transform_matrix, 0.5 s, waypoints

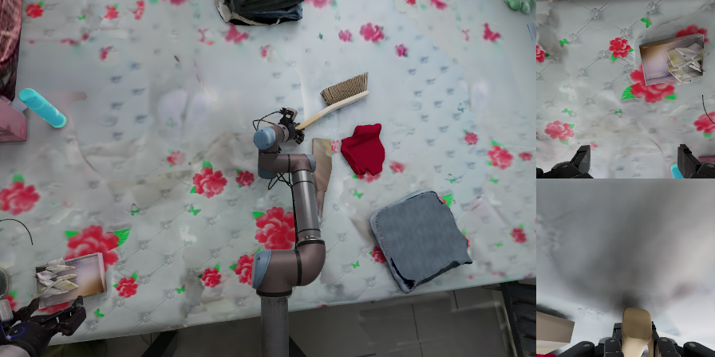R 1001 -328 25, 45 -62 -65, 81 59 0, 27. L 369 372 426, 48 1 -88, -1 100 1, 88. Camera 458 -4 1242, 25 -14 -96, -2 -99 14
right matrix: -0.381 0.809 0.447 1.001 0.522 0.587 -0.619 -0.328 -0.763 -0.003 -0.646 0.025; gripper: 0.027
left matrix: -0.879 -0.009 0.476 0.369 -0.006 1.000 0.009 0.372 -0.476 0.005 -0.879 0.426; gripper: 0.088

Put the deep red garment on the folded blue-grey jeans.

right matrix: -0.386 0.802 0.455 1.002 0.515 0.597 -0.616 -0.323 -0.765 -0.003 -0.644 0.027; gripper: 0.070
